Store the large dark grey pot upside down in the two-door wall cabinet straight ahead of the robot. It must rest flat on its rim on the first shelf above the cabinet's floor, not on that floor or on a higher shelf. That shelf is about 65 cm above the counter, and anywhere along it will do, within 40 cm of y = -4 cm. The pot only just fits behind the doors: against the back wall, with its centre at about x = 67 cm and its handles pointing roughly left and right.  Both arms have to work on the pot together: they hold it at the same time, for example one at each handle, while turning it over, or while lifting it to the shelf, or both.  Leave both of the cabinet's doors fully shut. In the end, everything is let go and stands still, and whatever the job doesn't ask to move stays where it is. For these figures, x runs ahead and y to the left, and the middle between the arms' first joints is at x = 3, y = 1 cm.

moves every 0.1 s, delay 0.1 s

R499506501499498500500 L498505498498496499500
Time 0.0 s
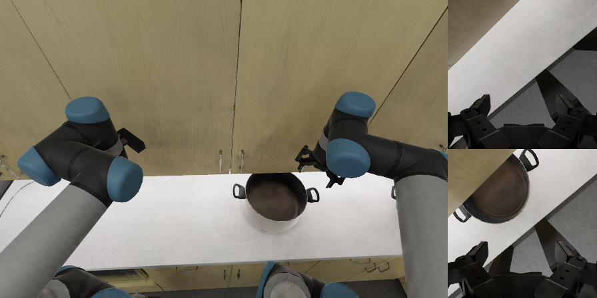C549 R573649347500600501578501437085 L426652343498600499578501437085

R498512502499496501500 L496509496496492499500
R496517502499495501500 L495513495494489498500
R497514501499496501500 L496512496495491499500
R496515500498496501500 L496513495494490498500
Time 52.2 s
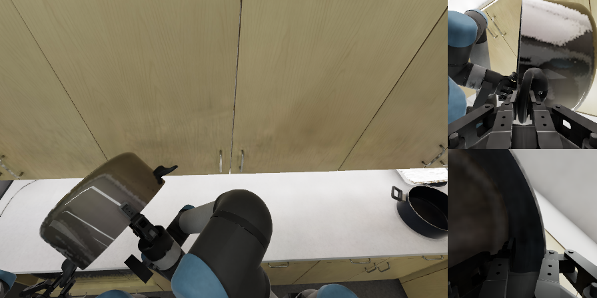C549 R442618308457415530569448450017 L402664281565460564425450544014

R513502493508497512490 L498494502508498510490
R512503494508497511490 L498494502507498511490
R511503494507498510490 L498494502506498509490
R510503495506498509490 L498494502506499509490
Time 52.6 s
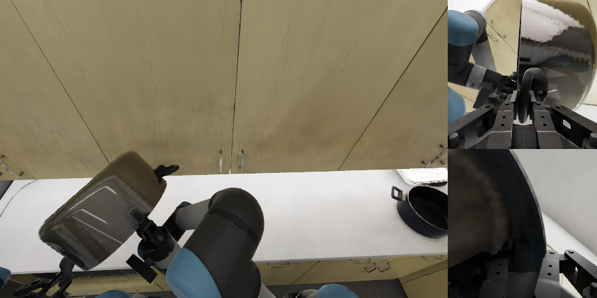C549 R446619306468408522576462448017 L401662281568463563432438537014

R510504495506498510490 L498495503506499508490
R508503497506498508490 L499496502505499507490
R507503497505499507490 L499496502504499506490
R507503498505499506490 L499496502504499506490
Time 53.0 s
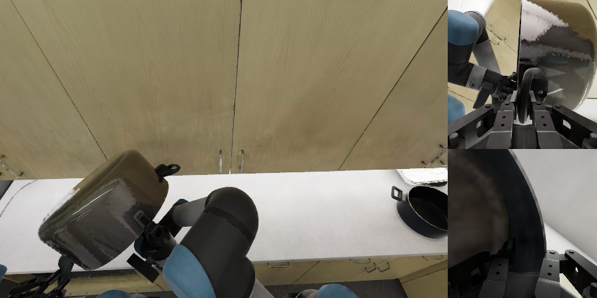C549 R449621305478404515581473448017 L400660282571466562437429532014

R507504498505499507490 L499496502504500506490
R506504498505499506490 L499497502503500505490
R505503498504499505490 L499497502503500505490
R504502498503499504490 L499498501503499504490
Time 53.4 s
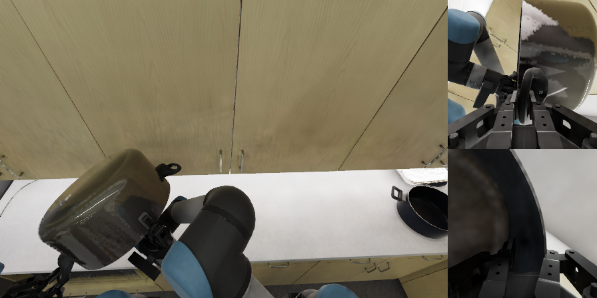C549 R452622305484402510583481447017 L400659283573468561442423528013

R503502498503499504490 L499498501503499503490
R503502498503499504490 L499498501502499503490
R503502499502499504490 L499498502502500503490
R503501499502499503490 L499498501502500503490
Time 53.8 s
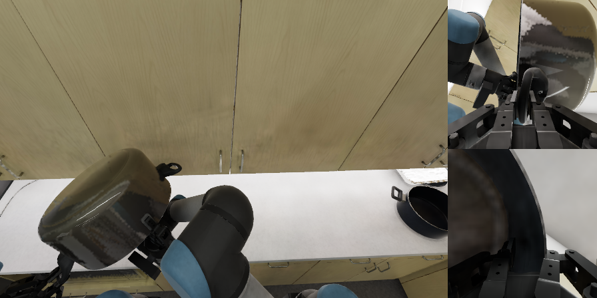C549 R453623304489401507584486448017 L400659283573469561445420525013

R503501499502500503490 L499499501502500503490
R503501498503500503490 L499499501
R503502499502500503490 L499499501501500503490
R502501499502499503490 L499499501
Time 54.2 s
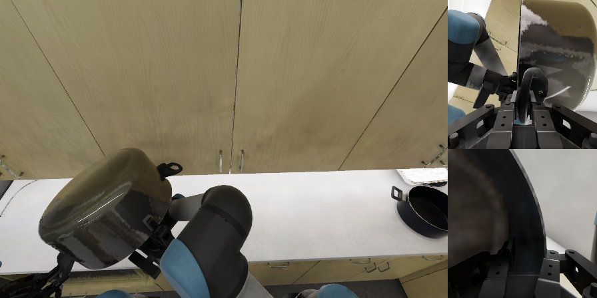C549 R454624304492401506585490448017 L400658283574470561448418524013

R502501499502499503490 L499499501502500503490
R502501499503499503490 L499499501502500502490
R503501499502500503490 L499498501502500503490
R503501500502500503490 L500498501
